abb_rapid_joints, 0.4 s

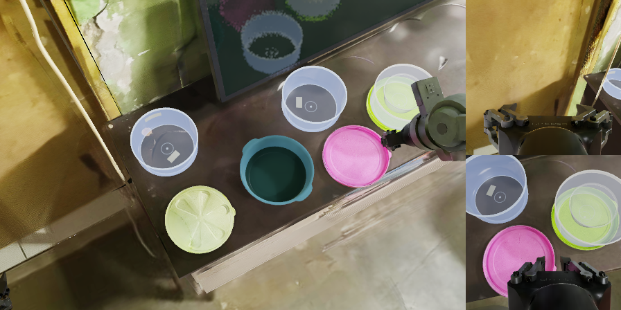R joints 38 14 -125 101 116 -14 23, 376 -473 51, 33 -6 -94, -18 -98 0, 26. L joints 116 -43 -60 -125 -50 33 5, 419 346 228, 78 -21 -58, -26 -97 0, 102. Camera 108 32 1093, 34 -17 -92, -44 -90 0
T_ROB_R: MoveAbsJ [37.7,14.3,-124.8,100.9,115.6,-13.8,22.7], vmax, fine, tool0;
T_ROB_R: g_MoveTo 25.8;
T_ROB_L: MoveAbsJ [115.8,-42.9,-59.8,-125.5,-50.3,33.2,4.6], vmax, fine, tool0;
T_ROB_L: g_MoveTo 101.8;

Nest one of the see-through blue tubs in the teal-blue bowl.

T_ROB_R: MoveAbsJ [38.0,18.0,-119.3,105.1,120.6,-15.9,28.8], vmax, fine, tool0;
T_ROB_R: g_MoveTo 25.7;
